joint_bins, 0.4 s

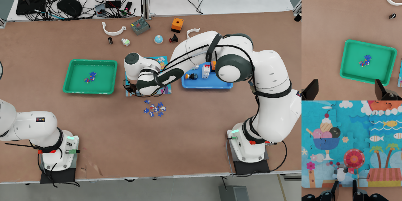R joints 46 45 20 -95 -21 136 75, 297 84 29, 0 -1 -100, 2 -100 1, 25. L joints 3 -3 -9 -91 2 87 -12, 530 491 506, 0 4 -100, 10 -99 -4, 90. Camera -233 9 1076, 41 0 -91, -4 -100 -1

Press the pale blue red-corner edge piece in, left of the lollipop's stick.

128 131 127 129 127 131 123 42 128 128 128 128 128 128 128 255
